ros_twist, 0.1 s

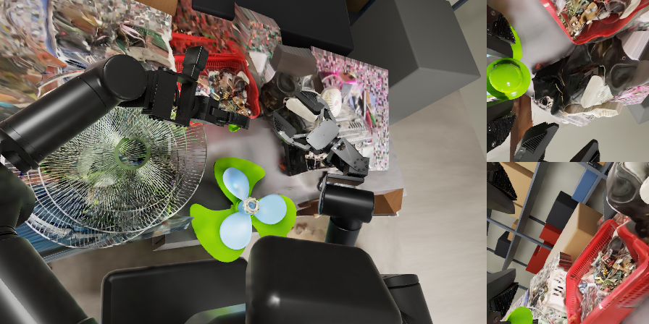R 510 -188 327, 82 51 -27, -57 68 -45, 68. L 471 -68 267, 4 -84 -53, -41 -50 76, 50. Camera 146 196 923, 29 -36 -88, -11 -93 35

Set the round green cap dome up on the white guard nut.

right_twist: {linear: {x: 0.026, y: -0.027, z: 0.018}, angular: {x: -0.05, y: -0.06, z: -0.09}}
right_gripper: {position: 0.068}
left_twist: {linear: {x: 0.000, y: 0.000, z: 0.000}, angular: {x: 0.00, y: 0.00, z: 0.00}}
left_gripper: {position: 0.044}
